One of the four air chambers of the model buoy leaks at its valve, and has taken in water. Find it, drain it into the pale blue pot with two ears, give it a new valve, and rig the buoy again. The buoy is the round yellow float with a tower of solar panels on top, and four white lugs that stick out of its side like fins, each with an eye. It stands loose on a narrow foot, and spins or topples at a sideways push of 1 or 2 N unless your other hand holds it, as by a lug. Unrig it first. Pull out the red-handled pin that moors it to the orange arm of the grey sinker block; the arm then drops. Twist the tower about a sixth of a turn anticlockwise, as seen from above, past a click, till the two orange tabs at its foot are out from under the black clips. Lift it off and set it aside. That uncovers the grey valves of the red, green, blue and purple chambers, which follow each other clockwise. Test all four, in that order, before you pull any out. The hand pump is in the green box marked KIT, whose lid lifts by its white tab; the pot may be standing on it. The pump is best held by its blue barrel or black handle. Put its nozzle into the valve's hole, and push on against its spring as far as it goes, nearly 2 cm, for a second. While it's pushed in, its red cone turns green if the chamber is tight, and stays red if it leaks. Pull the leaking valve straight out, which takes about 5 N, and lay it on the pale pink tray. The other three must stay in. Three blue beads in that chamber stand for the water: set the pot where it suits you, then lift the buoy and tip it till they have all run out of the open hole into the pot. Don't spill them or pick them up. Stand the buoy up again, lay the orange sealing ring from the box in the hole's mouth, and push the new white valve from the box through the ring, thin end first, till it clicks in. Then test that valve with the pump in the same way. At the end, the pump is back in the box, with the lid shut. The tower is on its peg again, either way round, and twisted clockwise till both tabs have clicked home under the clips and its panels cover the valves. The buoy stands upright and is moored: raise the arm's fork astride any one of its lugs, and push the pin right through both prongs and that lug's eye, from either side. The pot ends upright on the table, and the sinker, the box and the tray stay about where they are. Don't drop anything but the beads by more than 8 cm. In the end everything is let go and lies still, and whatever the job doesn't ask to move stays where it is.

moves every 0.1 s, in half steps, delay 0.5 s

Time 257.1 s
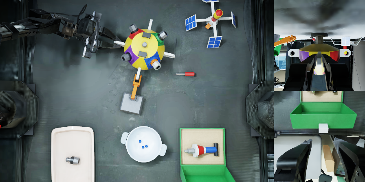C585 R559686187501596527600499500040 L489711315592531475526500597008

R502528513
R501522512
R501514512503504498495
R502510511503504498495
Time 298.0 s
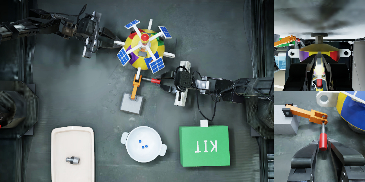C585 R513724286410541516518501598013 L489711315592531476526500597008

R496498498
hold
hold
hold
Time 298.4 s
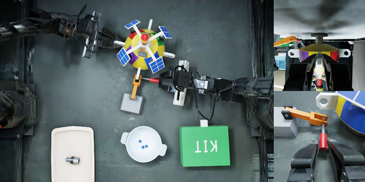C585 R512724286410541516518501598013 L489711315592531476526500597008

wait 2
R497498499504500495490
R494498499506500491490 L498500501
R493494500508500494490
R493490500508500497490 L497500499
R496488501512500497490 L496502501
R497484502517498496490 L494500502
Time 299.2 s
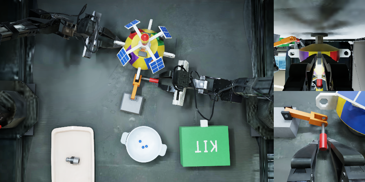C585 R512724286411542516518501598013 L489711315592531476526500597008

R497478502519498497490 L496502501
R497476502522500497490 L493502500
R498474501525500498490 L494500502
R497472502525500498490 L494500502
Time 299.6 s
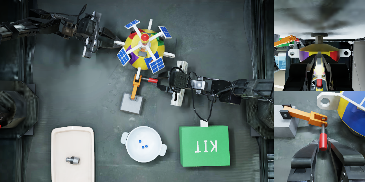C585 R511724286413545519519496598013 L489711315592531476526500597008

R498474501519500497490 L496502501
R499478498515500497490
R499484498507500500490
R496488498
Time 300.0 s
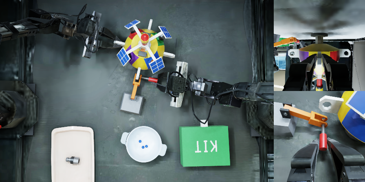C585 R511722287414545524518482597013 L488711315592531475526500597008

R496490501
R496488498
R496490498
R496492498
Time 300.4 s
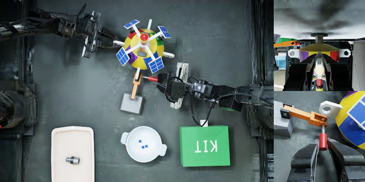C585 R511719287415545528518473595013 L488711315592531475526500597008

R499496498
R499496498
R499496498
hold
hold
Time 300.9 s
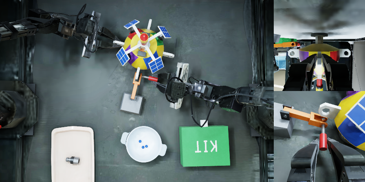C585 R511719287415544529518473594013 L488711315592531475526500597008

hold
R499500498503496501490 L497500499
R499498498504494502490 L496502501
R500496500508496502490 L497500502
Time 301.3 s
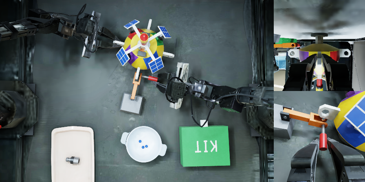C585 R511718287415544529518473594013 L488711315592531475526500597008

R503496501513498498490
R504496499517500493490
R504492499520502494490
R505488497524502493490
R503486498526502492490
R503484498524502493490
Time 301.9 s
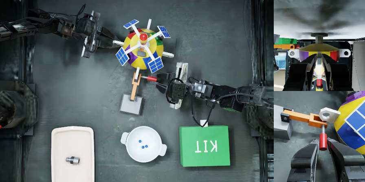C585 R510716287414541529516468593013 L488711316592531476526500597008

R501486497524502493490
R499486496521502495490
R499490496517502496490
R499492496511502498490
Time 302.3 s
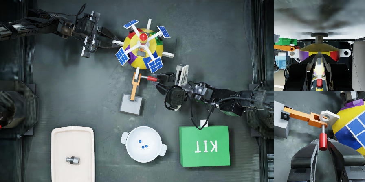C585 R510714287415540535513452587013 L488711316592531476526500597008

R499496498507502500490
hold
hold
R502506499
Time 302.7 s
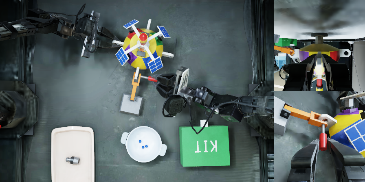C585 R510711286416537540511440579013 L487711316592531476526500597008

R503506501
R500506500
R501506502
R500504500
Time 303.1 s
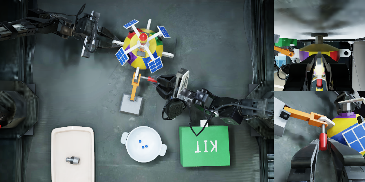C585 R510709286416535542512436576013 L487711316592531476526500597008

R501504502
R501504502
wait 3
R497502502
R492502503501498497490
R489502502502498496490
R489500502505498497490
R489498502506498498490
R488498503509500499490
R485496503512500499490
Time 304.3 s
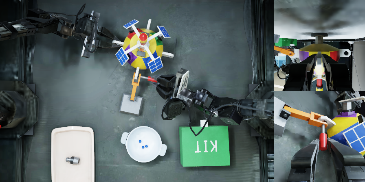C585 R510710286417536542511437577013 L487711316592531475526500597008

R487496502512500499490
R487496502512500499490
R487496502513500498490
R488496501513500498490
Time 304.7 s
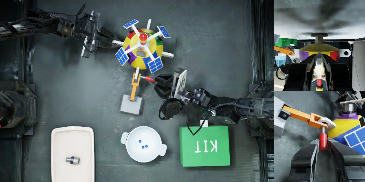C585 R508710287417537543509434575013 L487711316592531475526500597008

R486494500512500499490
R486494500508500502490
R486494500508500502490
R486494500
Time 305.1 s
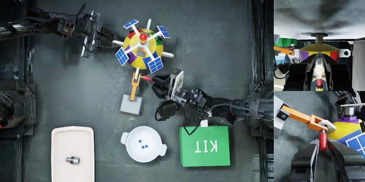C585 R506711287418535545508429570013 L487711316592531475526500597008

R486492497
R489494498 L503500498
R491494497 L503500498
R491492497 L503500498
